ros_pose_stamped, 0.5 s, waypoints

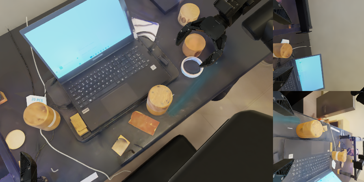R 345 -264 161, -6 82 -57, 100 5 -2, 108. L 374 320 280, 92 -29 -25, -29 -96 2, 108. Camera 171 65 778, 26 -19 -94, -59 -81 0
right_pose: {position: {x: 0.3447, y: -0.2638, z: 0.1613}, orientation: {x: -0.613, y: -0.639, z: -0.312, w: 0.344}}
right_gripper: {position: 0.1080}
left_pose: {position: {x: 0.3738, y: 0.3199, z: 0.2799}, orientation: {x: 0.783, y: -0.111, z: 0.604, w: 0.099}}
left_gripper: {position: 0.1080}

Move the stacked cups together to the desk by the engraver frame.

right_pose: {position: {x: 0.3368, y: -0.1748, z: 0.1510}, orientation: {x: -0.377, y: -0.799, z: -0.197, w: 0.426}}
